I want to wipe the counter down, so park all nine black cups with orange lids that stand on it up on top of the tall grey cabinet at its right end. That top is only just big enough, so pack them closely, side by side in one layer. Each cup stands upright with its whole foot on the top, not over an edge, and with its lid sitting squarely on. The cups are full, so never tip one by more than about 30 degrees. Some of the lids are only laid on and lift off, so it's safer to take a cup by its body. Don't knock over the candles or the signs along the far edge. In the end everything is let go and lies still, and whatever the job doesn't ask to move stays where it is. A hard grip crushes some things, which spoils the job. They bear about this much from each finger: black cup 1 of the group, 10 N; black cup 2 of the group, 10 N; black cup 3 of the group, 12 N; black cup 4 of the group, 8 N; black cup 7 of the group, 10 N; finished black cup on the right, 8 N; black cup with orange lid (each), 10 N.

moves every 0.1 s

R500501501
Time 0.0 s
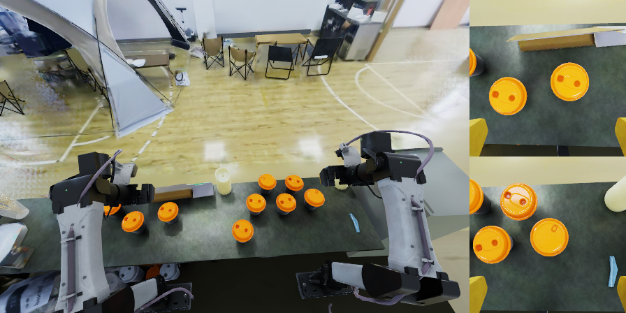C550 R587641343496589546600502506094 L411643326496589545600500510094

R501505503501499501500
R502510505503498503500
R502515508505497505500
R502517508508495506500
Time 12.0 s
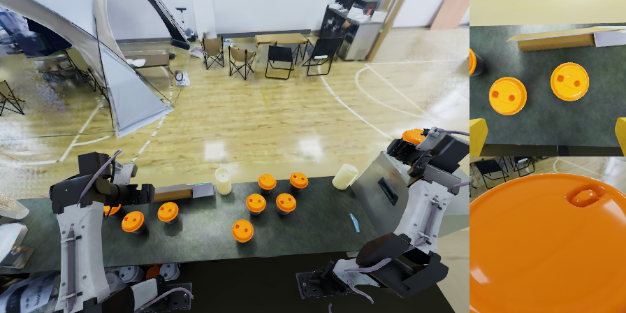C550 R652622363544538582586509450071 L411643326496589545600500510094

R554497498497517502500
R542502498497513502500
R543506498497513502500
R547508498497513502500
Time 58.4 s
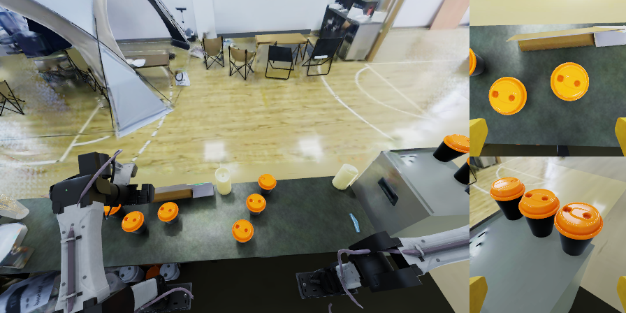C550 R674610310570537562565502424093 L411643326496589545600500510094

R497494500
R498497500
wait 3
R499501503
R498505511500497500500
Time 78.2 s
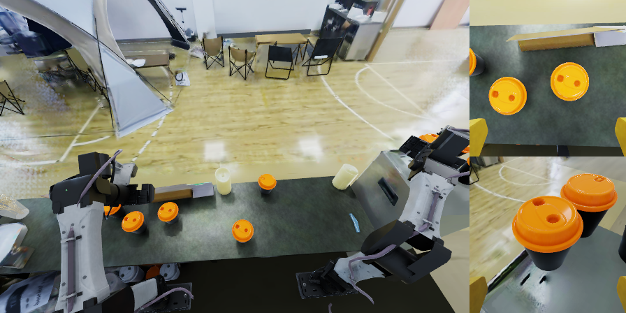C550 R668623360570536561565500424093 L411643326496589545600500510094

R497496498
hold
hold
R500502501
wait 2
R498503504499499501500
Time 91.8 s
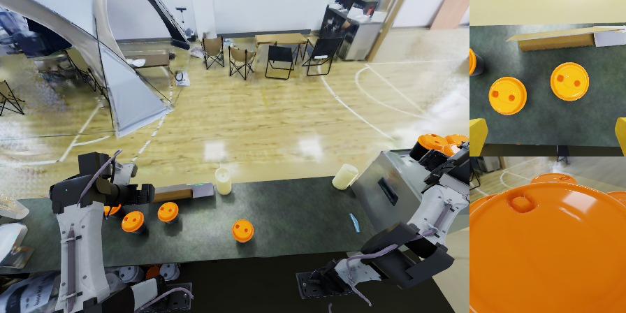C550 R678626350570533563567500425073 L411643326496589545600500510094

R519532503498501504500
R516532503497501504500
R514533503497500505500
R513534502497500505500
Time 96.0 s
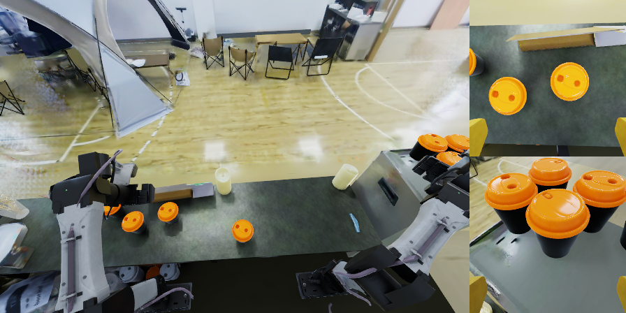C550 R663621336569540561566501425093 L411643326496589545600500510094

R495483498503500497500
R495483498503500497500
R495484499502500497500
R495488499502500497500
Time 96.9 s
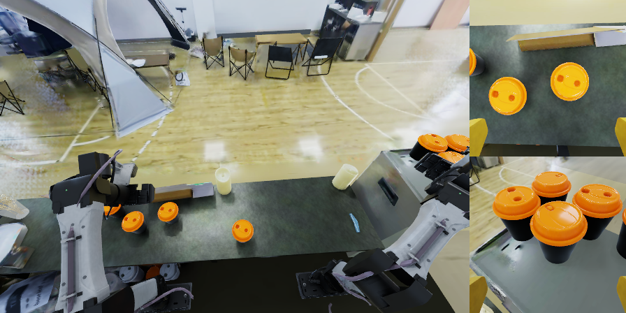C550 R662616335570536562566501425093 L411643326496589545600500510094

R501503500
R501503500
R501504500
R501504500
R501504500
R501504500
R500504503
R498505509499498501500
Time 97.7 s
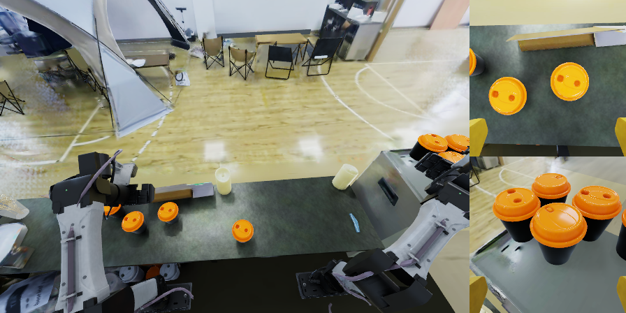C550 R662616335570535562566501425093 L411643326496589545600500510094

R495507519499496501500
R490509531499492501500
R486513543499490502500
R481517552498487502500
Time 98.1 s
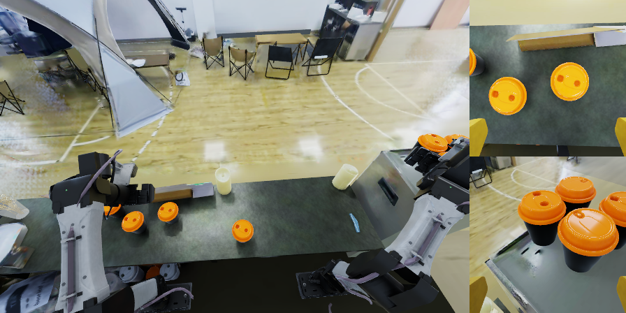C550 R657617346564534569573500431093 L411643326496589545600500510094

R474519559498485502500
R466520565498484502500
R455522571498482502500
R445525574498481502500
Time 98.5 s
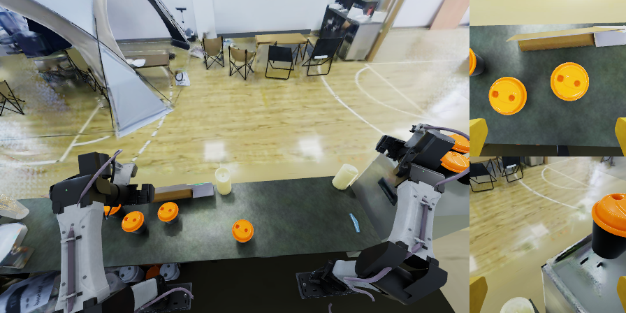C550 R642621368548534581586500449093 L411643326496589545600500510094

R433527575498479502500
R421529573497478502500
R409533570496477502500
R397534564497477502500
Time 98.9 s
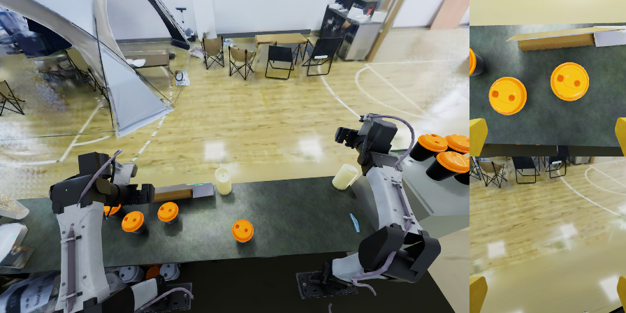C550 R611628392523535591597500475093 L411643326496589545600500510094

R385533556498476501500
R375534545497475501500
R367538533497475500500
R361540520497475500500
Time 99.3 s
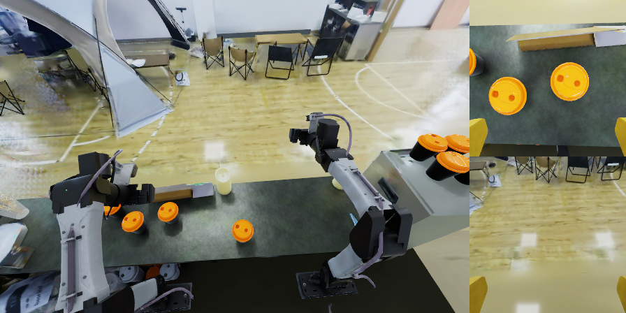C550 R565637404492534594600501508093 L411643326496589545600500510094

R357540505497475500500
R356542489497475499500
R359542475497476499500
R363542461497477499500
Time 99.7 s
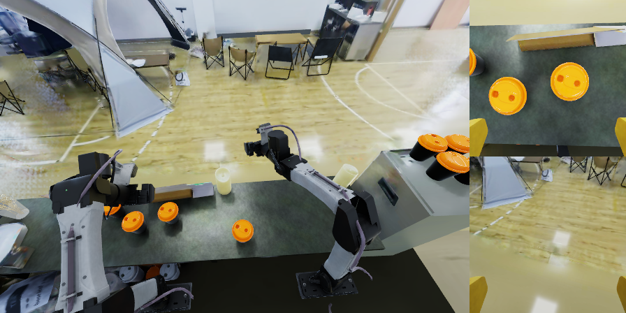C550 R514648397462534586592501540093 L411643326496589545600500510094

R370543449497477499500
R378542439498478498500
R389541431498479498500
R401539425498481498500
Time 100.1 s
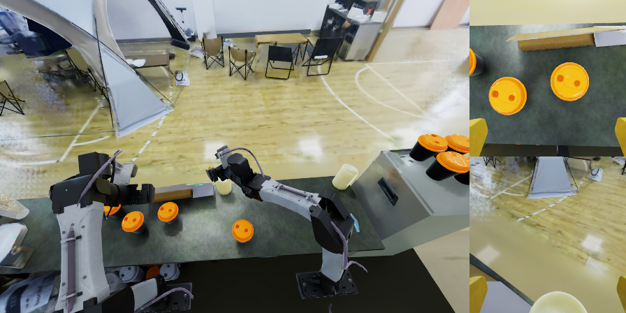C550 R472659372439535571576500565093 L411643326496589545600500510094

R413537423498482498500
R425535424499484498500
R437533427499486499500
R448530433499488499500
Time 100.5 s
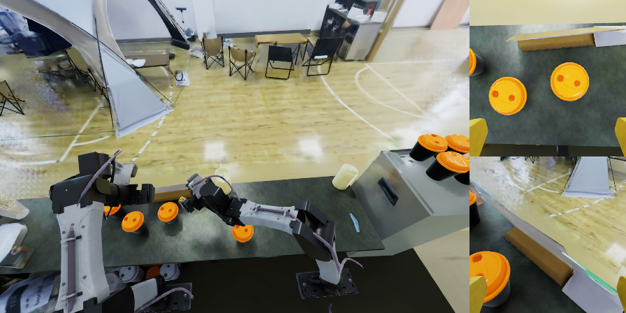C550 R447668343425534557560500580093 L411643326496589545600500510094

R459528441499489498500
R469526452499492497500
R478522464499494498500
R486517478499497498500
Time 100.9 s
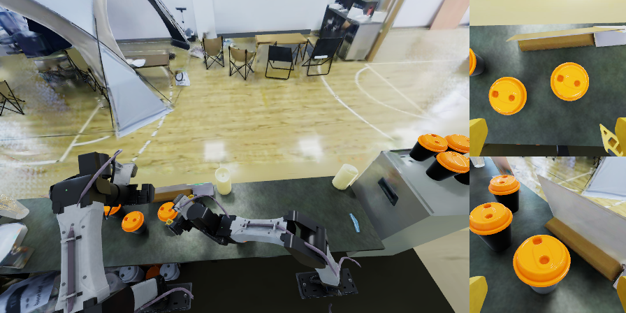C550 R437673326419535548551500586093 L411643326496589545600500510094

R493512491
R497511498
R497511500
R497511500
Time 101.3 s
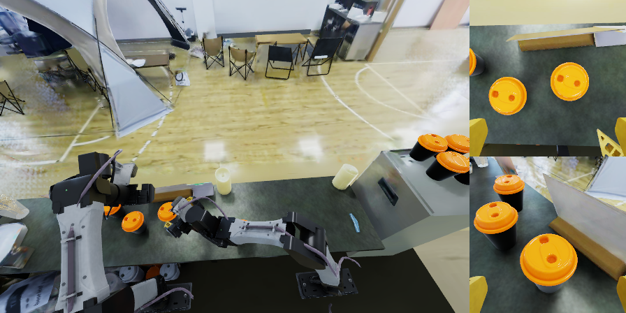C550 R437673325419535548551500586093 L411643326496589545600500510094

R497511500
R497511500
R497508500
R498502499
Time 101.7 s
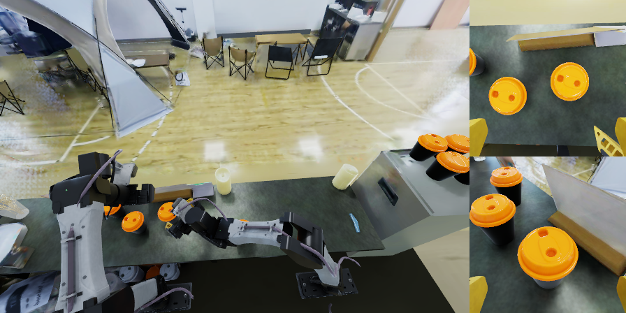C550 R437676325420537548551500586093 L411643326496589545600500510094

R498497499
R498496500
R498496500
R499497500
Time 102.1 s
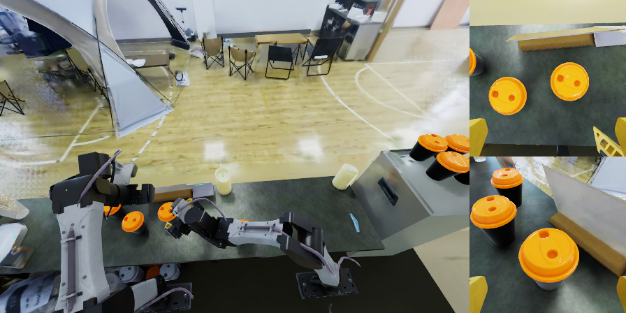C550 R436676325420537548551500586093 L411643326496589545600500510094

hold
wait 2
R495514503
R490527506
R487537507
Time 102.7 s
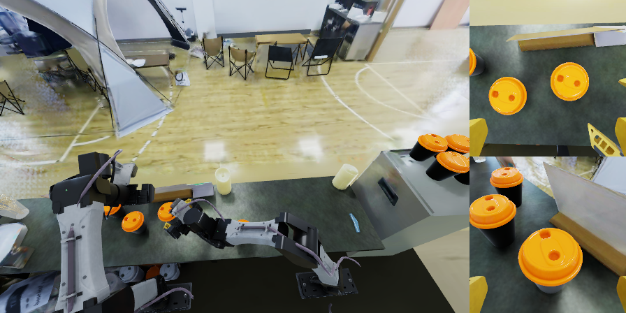C550 R434680325420536548551500586093 L411643326496589545600500510094

R486542509
R484537511
R483531513
R488520510
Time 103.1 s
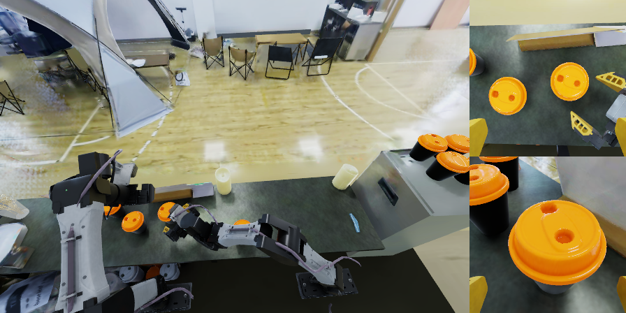C550 R428694327421538547551500586093 L411643326496589545600500510094

R489516509
R488512510
R489509510
R492511511
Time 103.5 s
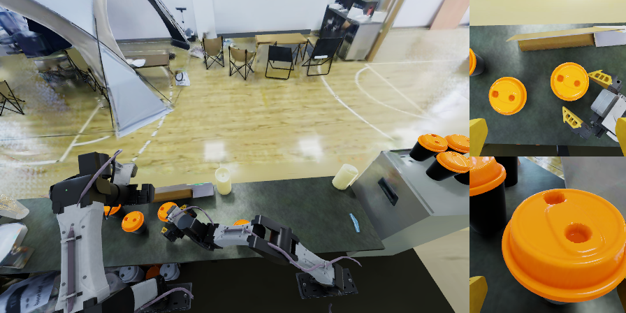C550 R424699328421538548551500586093 L411643326496589545600500510094

R493510511
R493508512
R495506511
R496506510
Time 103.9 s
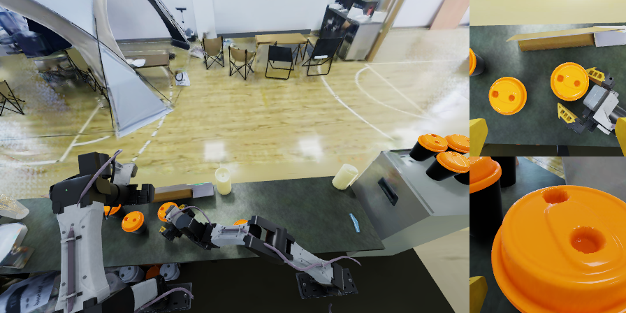C550 R422701330420537548552500586093 L411643326496589545600500510094

R497506510
R496507510
R496509510
R498509508
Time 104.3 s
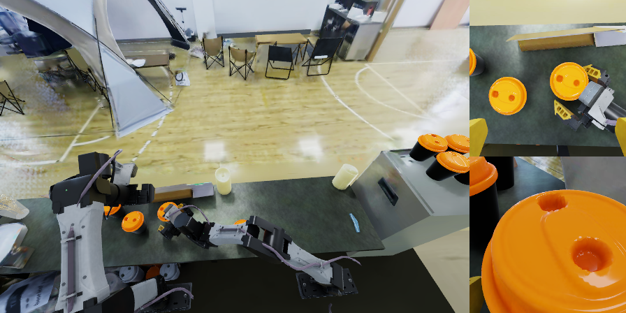C550 R419702332420536549552500585093 L411643326496589545600500510094

R500507506
R502505505
R502503505
R502503505
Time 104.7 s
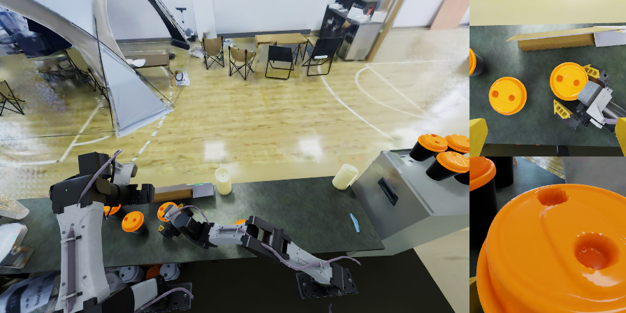C550 R419703332420536548552500585093 L411643326496589545600500510094

R502503505
R502503505
R501503503
R500503501
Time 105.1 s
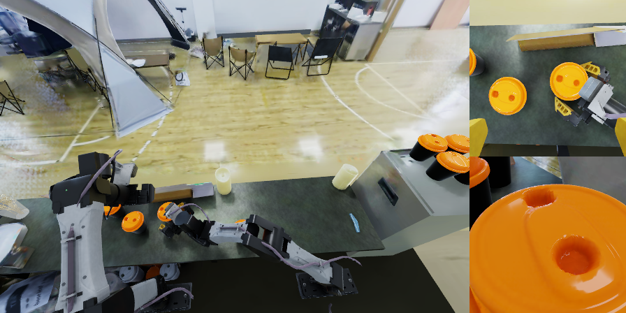C550 R420703333420537548552501586093 L411643326496589545600500510094

R500502499
hold
hold
hold
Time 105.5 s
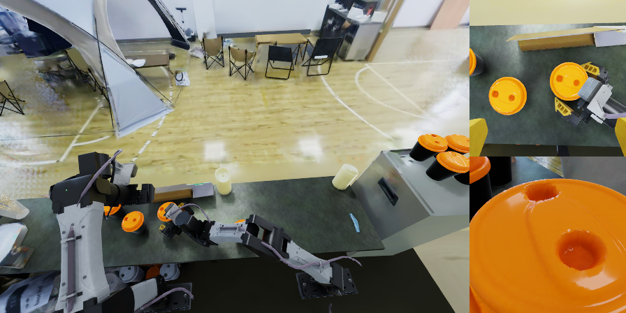C550 R420703333420537547551500586093 L411643326496589545600500510094

R500500500500500501478
R500500500500500501477
R500500500500500500489
hold
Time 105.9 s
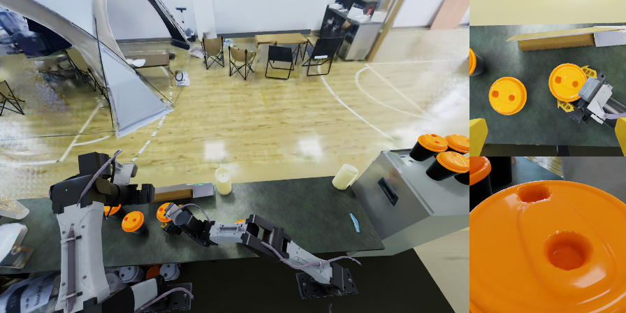C550 R420703333420537547551500586072 L411643326496589545600500510094

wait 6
R500498500
R500496500
R500492500
R500488500
R500478500
R500468500
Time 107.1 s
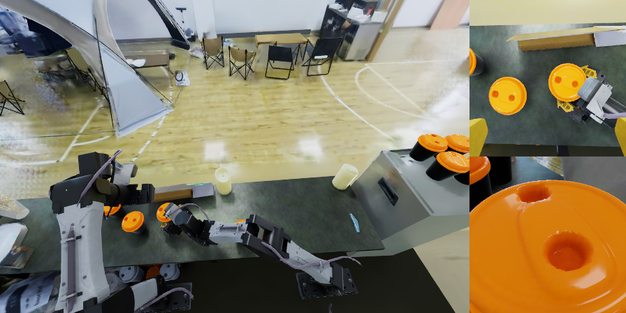C550 R420703333421539547551500586072 L411643326496589545600500510094

R500454500
R499438500501500504500
R496432502503500508500
R494432503504500510500
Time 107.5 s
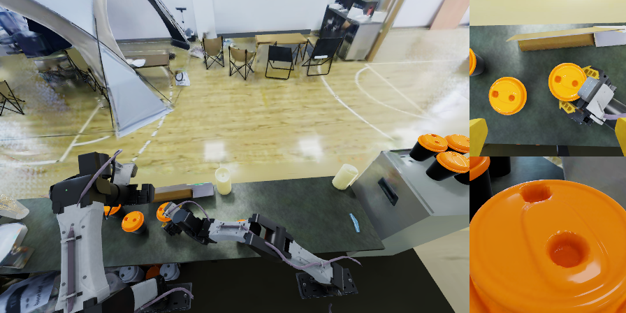C550 R421700333423543546551499586072 L411643326496589545600500510094

R495445502503500509500
R497459501502500507500
R498464501502500506500
R498463501502500506500
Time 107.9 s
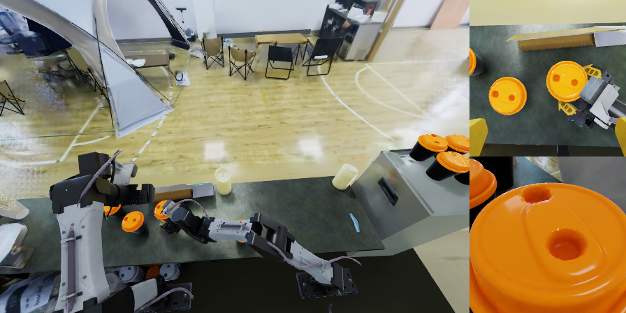C550 R420696333422541546551499586072 L411643326496589545600500510094

R498465501502500505500
R498472501502500504500
R499485501
hold
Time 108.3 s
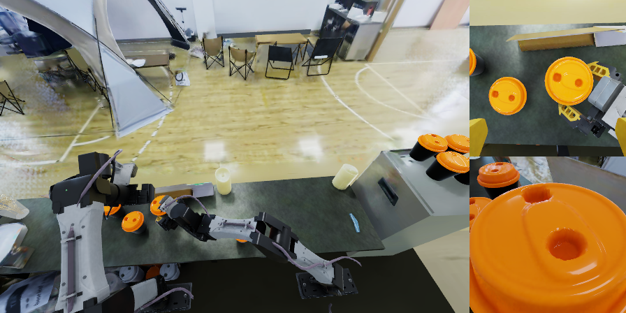C550 R419686333419536547551500586072 L411643326496589545600500510094

R501507500
R501508500
R501507500
R501507500
R501507500
R501507500
R501507500
R500507500
R500507500
R512498500499503499500
R523488500499505499500
R540475500499508500500
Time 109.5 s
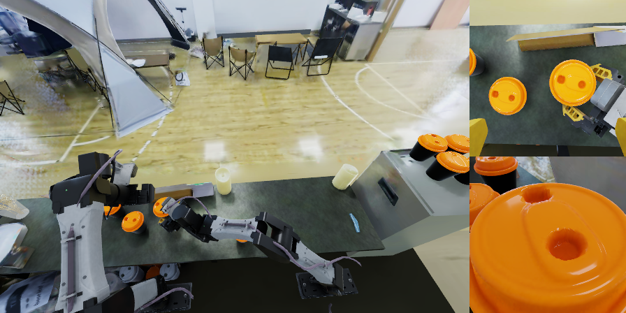C550 R423689332421540547551499586072 L411643326496589545600500510094

R551454504501511503500
R557441507501514505500
R560440508502515505500
R562448507501516504500
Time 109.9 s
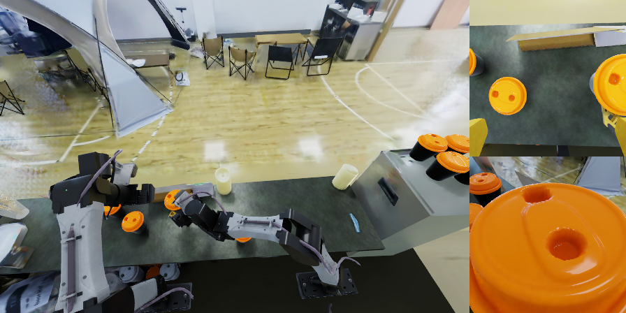C550 R440672333425537555559499581072 L411643326496589545600500510094

R563459506500516501500
R563464506499516501500
R563463506500516501500
R564461506500516502500
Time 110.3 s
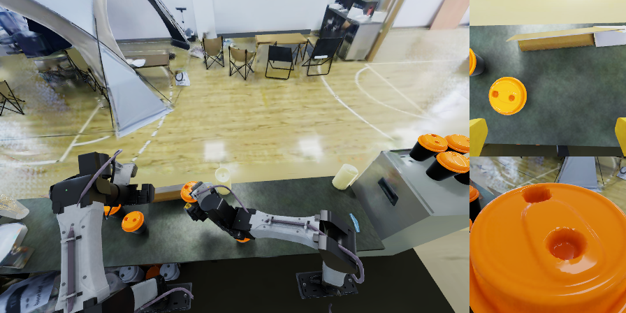C550 R459659335433538564569498572072 L411643326496589545600500510094

R564460505500515502500
R559465505500514502500
R553470505500513502500
R534484504500510502500
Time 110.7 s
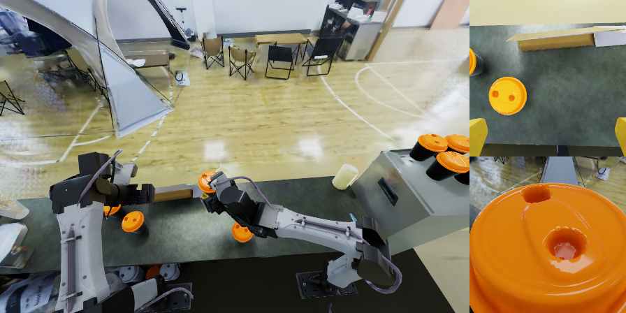C550 R476645336440536572577499564072 L411643326496589545600500510094

R519497503500507501500
R509507502499505499500
R507510501498504498500
R506508501499503499500
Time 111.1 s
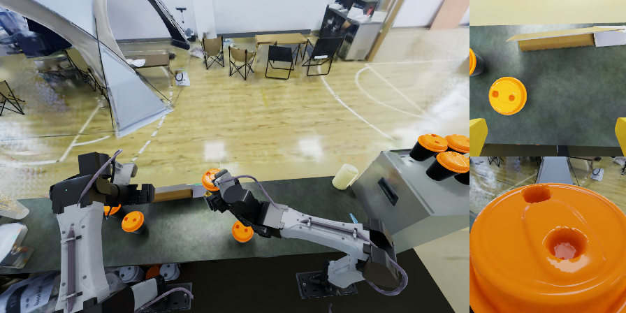C550 R478644337442535573578499562072 L411643326496589545600500510094

R505506501499503500500
R504505501
R503501501
hold
